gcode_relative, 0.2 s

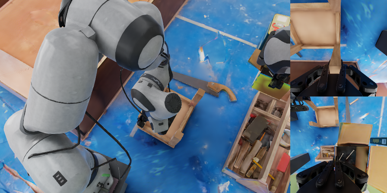R 507 -206 473, 0 0 -100, 98 -19 0, 3. L 321 253 206, 6 46 -89, -99 14 0, 36. Camera -4 3 1184, 39 25 -89, 38 -92 -9

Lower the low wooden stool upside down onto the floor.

T1 G91 G1 X0.0 Y0.0 Z0.0 A0.0 B0.0 C0.0 S0.3
T2 G91 G1 X1.4 Y9.1 Z-8.6 A0.0 B0.0 C0.0 S0.0
